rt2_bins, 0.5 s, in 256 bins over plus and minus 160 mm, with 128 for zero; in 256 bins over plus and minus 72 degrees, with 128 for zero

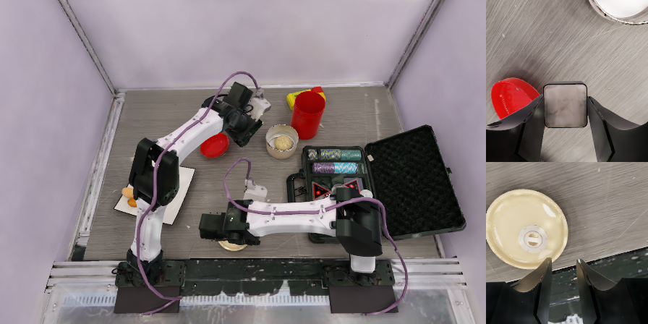R 102 12 97, 46 -14 -88, -26 -97 2, 24. L 423 29 118, 39 -33 -86, -74 -67 -8, 40. Camera -167 5 971, 50 2 -87, 0 -100 -3

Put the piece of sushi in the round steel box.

0 128 128 128 128 128 128 185 114 71 131 117 125 128 255
